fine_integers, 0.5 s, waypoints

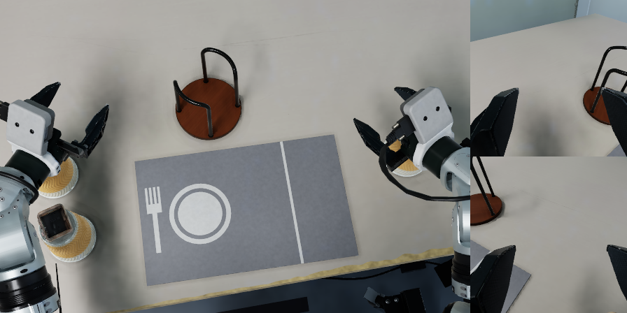R 385 -203 121, 79 47 -38, 52 -85 3, 71. L 424 199 161, 83 -52 -20, -53 -85 2, 71. Camera 73 32 938, 31 -3 -95, -11 -99 0
38542,-20319,12052,-23109,-6729,-15536,7139,42377,19929,16148,21077,-5853,17081,7072

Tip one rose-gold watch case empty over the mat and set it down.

32347,-27134,11631,-23773,-6274,-14692,7046,32108,22300,14000,25793,289,17987,6984
